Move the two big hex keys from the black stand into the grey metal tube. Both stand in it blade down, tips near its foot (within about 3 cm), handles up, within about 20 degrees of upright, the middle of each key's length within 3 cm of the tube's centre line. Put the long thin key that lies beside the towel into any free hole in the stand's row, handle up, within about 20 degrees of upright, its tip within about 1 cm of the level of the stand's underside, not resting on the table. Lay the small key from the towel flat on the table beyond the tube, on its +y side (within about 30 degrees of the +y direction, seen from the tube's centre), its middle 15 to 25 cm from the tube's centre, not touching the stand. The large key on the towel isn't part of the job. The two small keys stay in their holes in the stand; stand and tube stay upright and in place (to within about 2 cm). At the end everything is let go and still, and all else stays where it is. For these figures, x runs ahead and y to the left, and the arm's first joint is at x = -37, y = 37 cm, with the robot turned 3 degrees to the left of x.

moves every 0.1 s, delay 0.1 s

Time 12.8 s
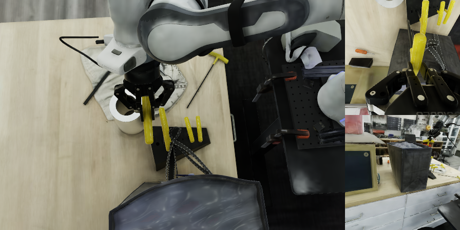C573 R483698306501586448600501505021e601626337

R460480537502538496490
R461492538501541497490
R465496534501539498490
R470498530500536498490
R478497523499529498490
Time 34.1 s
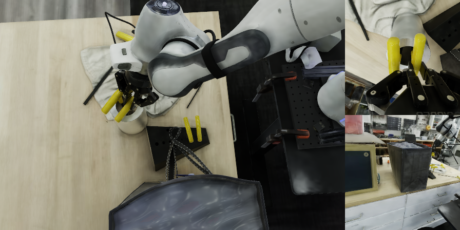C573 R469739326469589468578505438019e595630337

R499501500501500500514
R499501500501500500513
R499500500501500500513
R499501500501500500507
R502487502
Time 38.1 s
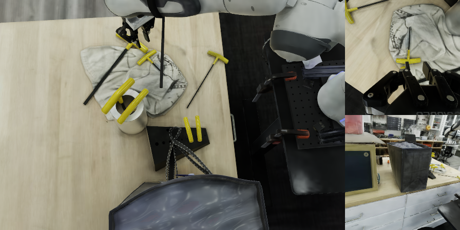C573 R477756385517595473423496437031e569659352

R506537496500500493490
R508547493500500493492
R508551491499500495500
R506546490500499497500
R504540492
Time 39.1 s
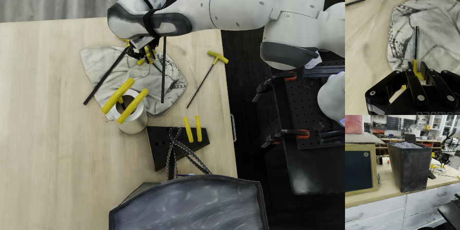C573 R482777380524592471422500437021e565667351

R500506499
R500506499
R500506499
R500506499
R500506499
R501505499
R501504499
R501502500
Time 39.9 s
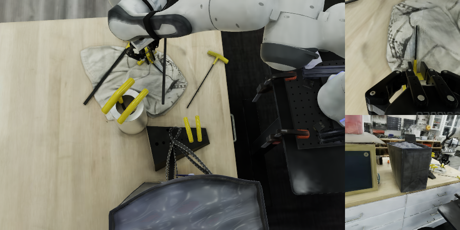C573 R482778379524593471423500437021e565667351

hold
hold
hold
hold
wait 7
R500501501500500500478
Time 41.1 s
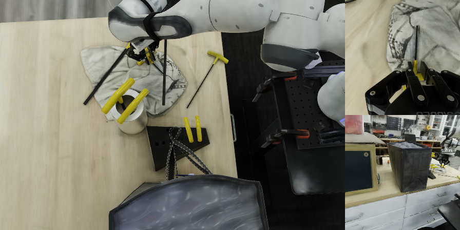C573 R482778380524593472423500436021e565667351

R500500500500500500478
R500500500500500500480
R500500500500500500490
R500500500500500500493
R500500500500500500493
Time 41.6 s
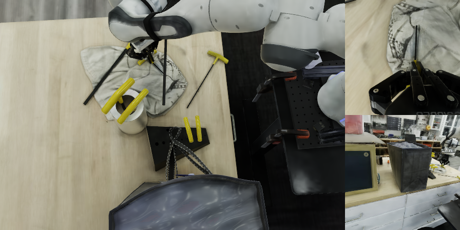C573 R482778380524593472423501436007e565667351

R499489500500500500493
R499478501
R495464505
R492452508
R490446512
R489446516
R490456516
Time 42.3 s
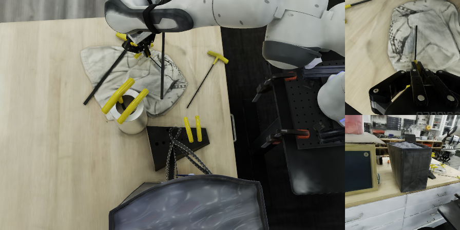C573 R479768382522594472423499436007e566664351

R492465515500502497493
R496478510500502497493
R498487506500502496493
R499493503500501496493
R499496502501501496493
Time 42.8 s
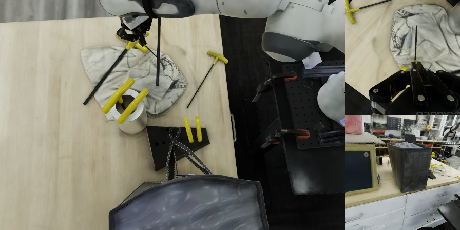C573 R477758386522593471423498436007e567664355

R499497503501501497493
R499497503501502497493
R500497503501502497493
R499496503501502497493
R499496503501501497493
R499496503
R500496502
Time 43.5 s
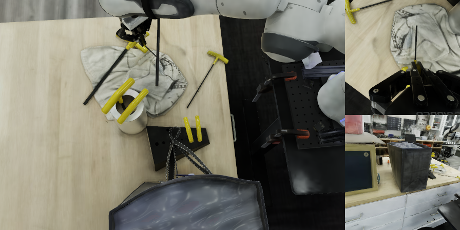C573 R477758386522593472424499436007e566665355

R500496502500502497493
R500496502500502497493
R499481497500503498493
R497466492500504498493
R494449475501509498493
R492436459501513498493
R491430446501515498493
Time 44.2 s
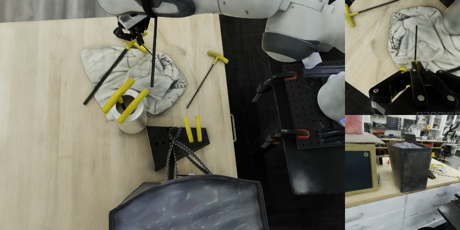C573 R474750381520594471420499440007e568662353

R492429439501516498493
R493436435501517498493
R495443434501518497493
R495454431500519497493
R495462429500519497493
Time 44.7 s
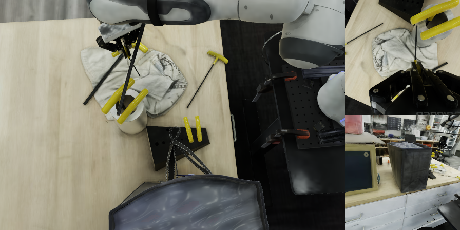C573 R467729357514595471410500456007e572653344

R492473425500518498493
R489480423500518499493
R487487421499517500493
R486492420499517500493
R485496421499517500493
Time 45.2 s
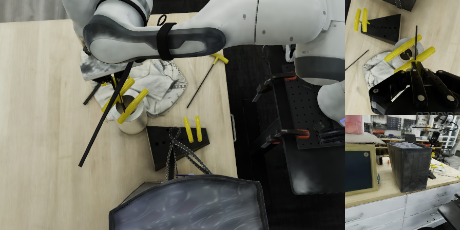C573 R463723331510595471404501471007e575650335

R485500422499517499493
R484512425499517499493
R481523429499517500493
R480540438500516500493
R481553445500516500493
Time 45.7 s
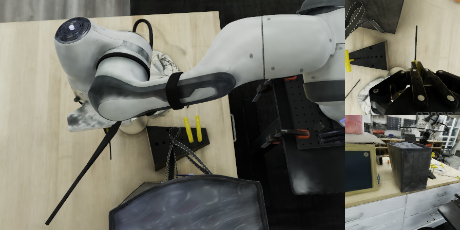C573 R458727302504596471401501489007e575653325

R483563455500514500493
R485569463499514500493
R487568470499512499493
R489566475498511499493
R491557480498509499493
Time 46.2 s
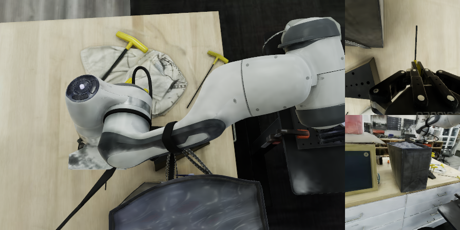C573 R454755286500596473400501503007e571664317

R491549483498508500493
R491540487498506500493
R491534490497505500493
R491528491497504500493
R491525492497503500493
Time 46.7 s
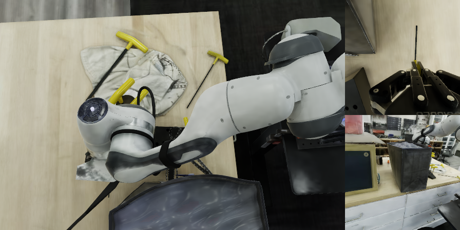C573 R454772284499597474400500507007e569672314

R491519493496503500493
R491514493496503500493
R491510493496503500493
R491508494496502500493
R491504493495502500493
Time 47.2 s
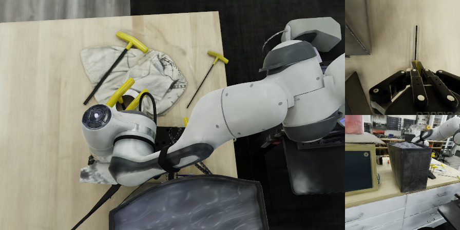C573 R454781283498597475400500508007e568677313

R492501493495502500493
R492500494495502500493
R493500494496502500493
R493500494496502500493
R493500494496502500493
R493500494496502500493
R493500494496502500493
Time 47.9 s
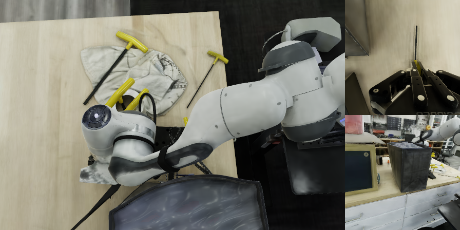C573 R453781283498597475400500508007e567678314

R494501495496502499493
R495501497497502499493
R497501498
R500501498
R502501498
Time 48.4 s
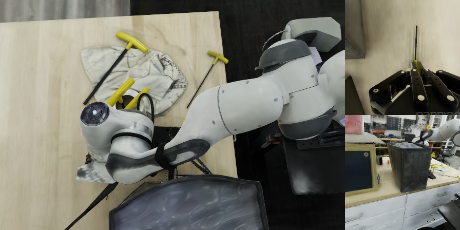C573 R451781282497596471400500510007e566680315

R502501498
R503501498
R503501498
R503501499
R503501499
R503501499
R503501499
R503501499500500499519
R503501499500500499519
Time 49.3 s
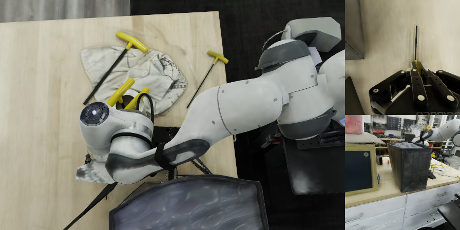C573 R451781282497596471401500510007e566680315

R503501499500500499519
R502499499501500499510
R501480500
R500462500
R503441504500500500500
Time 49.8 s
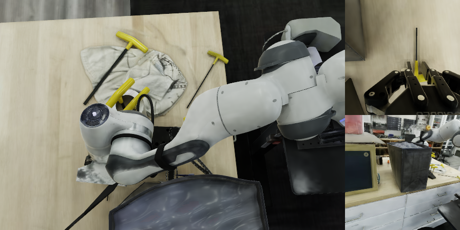C573 R451781281498596471401501511026e566679316

R507424510
R517414520499502500500
R527412529499503500500
R540417538498505500500
R551421543497506499500
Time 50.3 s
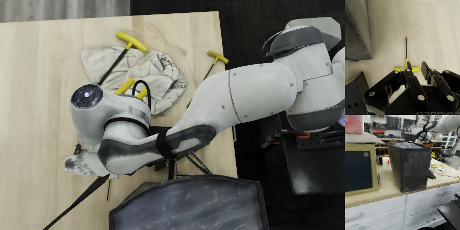C573 R449757284494594467401498514026e570667318

R561431549496505499500
R568438554495505500500
R575452560495504501500
R580464564494504502500
R583478565494504502500
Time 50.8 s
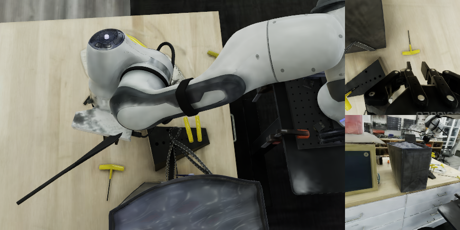C573 R461733302490592462403499523026e584642325

R585488565494504502500
R585495563494504502500
R584497562494503503500
R582499562493503503500
R581499561493503504500
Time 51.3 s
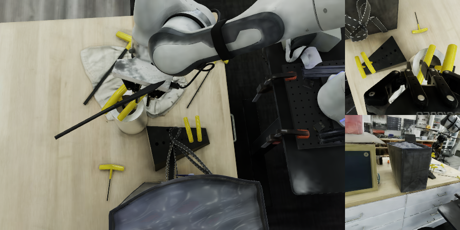C573 R483729327486589457405500531026e602626337

R579504560493503504500
R577508558493503505500
R575516555493503505500
R573522553493504505500
R569529549493504505500
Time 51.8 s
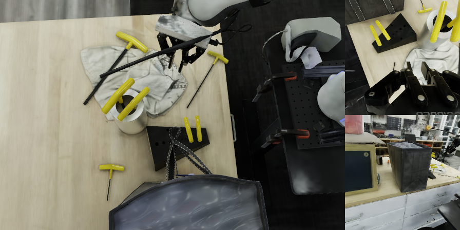C573 R505732353481586452407500538026e616620349

R565535546493504505500
R562539544493504505500
R560542544493504505500
R558544544493504504500
R557546545493504503500
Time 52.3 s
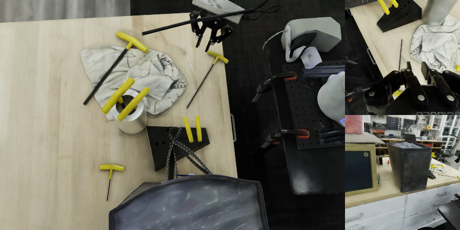C573 R525745375473581448411499545026e620619355

R554546544494504503500
R551546542494503502500
R542540533495502502500
R534533526496501501500
R521522514
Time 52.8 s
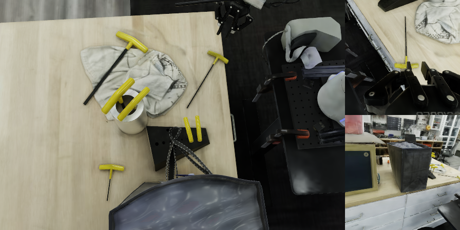C573 R543759392466576444415500552026e610623359

R512512505
R506505498
R504501495
R504500494
R505500493
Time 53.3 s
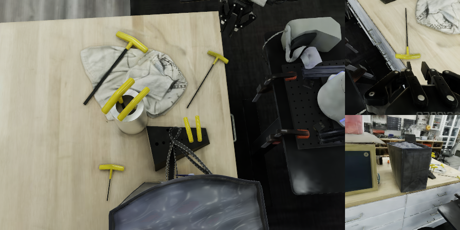C573 R545763396467575443415501552026e604626360

R506501494
R506501494
R506501495
R506501495
R506501495
R506501495
R506501495
R506501495
R505501496
R503500497
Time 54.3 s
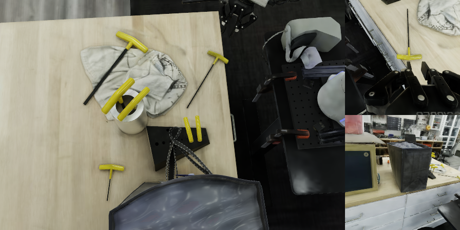C573 R546764395467575443414501551026e604626360

R501499497
R501499497
R501499498
R495507488497500502500
R490516479494500504500
R486526470491500505500
R484534466490499505500
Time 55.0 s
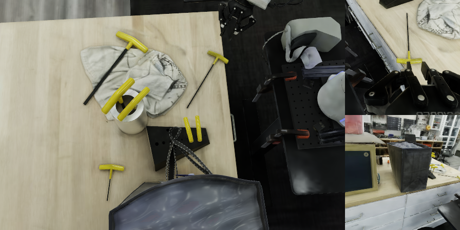C573 R544764392463571440414500552026e602627360

R485537468491499504500
R485536472492499503500
R486532480495499502500
R487528485497500501500
R489522490
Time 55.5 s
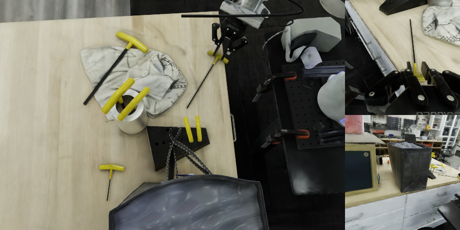C573 R539776380460563433414500552026e590635361

R491517492
R493510496
R495505499
R497502501
R497501501
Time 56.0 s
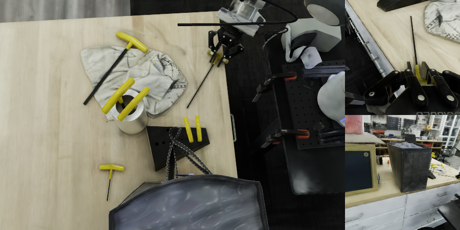C573 R537781377460562433414500552026e586639361

R498501501
R498501500
R498501500
R498501500
hold
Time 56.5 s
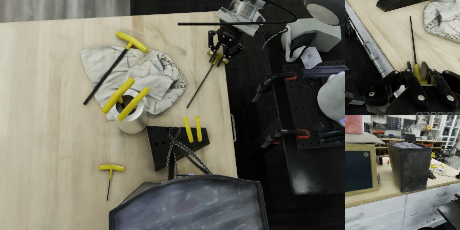C573 R537781377460562433414500552026e586639361

hold
hold
hold
hold
hold
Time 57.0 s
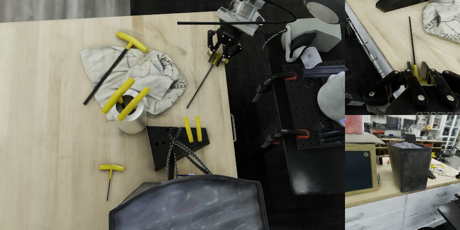C573 R536781377459561433415500552026e586639362

R501501499500499499474
R501501499500499499474
R501501500500499499476
R502501500500499499486
R502500500501499499493
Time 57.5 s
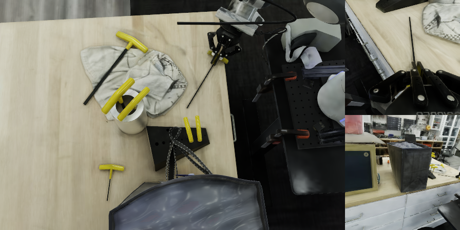C573 R536781377459561432414500552006e587639362

R502500500501500499493
R502486500501499499493
R502471500
R501453499504492505493
R501436498508486511493
R500433495512478519493
R501436491515472525493
